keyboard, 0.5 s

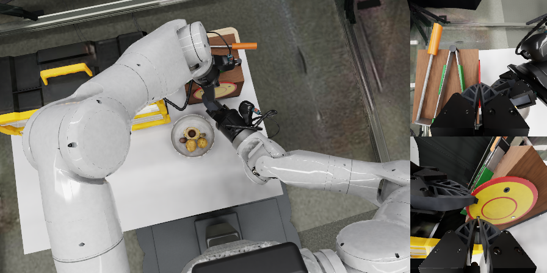R 1 895 285, -60 26 76, 49 86 9, 4. L 27 861 321, 28 96 6, 18 0 -98, 3. Camera 1025, 0 98 20, 100 0 0

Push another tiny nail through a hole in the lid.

R> a1 w7 x4 L> x3
